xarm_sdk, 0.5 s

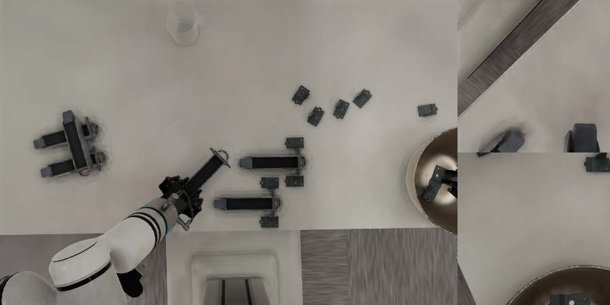R 257 -397 134, 4 3 -100, 92 -38 3, 14. L 241 97 72, 22 -23 -95, 70 71 -1, 30. Camera 295 20 720, 3 0 -100, -2 -100 0
right.set_servo_cartesian([257.2, -397.3, 133.6, 178.4, -2.8, 67.6])
right.set_gripper_position(184)
left.set_servo_cartesian([240.6, 97.3, 72.5, -179.4, 18.2, 135.6])
left.set_gripper_position(410)

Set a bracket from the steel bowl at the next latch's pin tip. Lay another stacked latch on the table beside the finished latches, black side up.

right.set_servo_cartesian([216.7, -322.8, 135.0, 179.9, -1.7, 32.5])
right.set_gripper_position(0)
left.set_servo_cartesian([216.3, -65.8, 71.7, -180.2, 18.3, 97.7])
left.set_gripper_position(0)
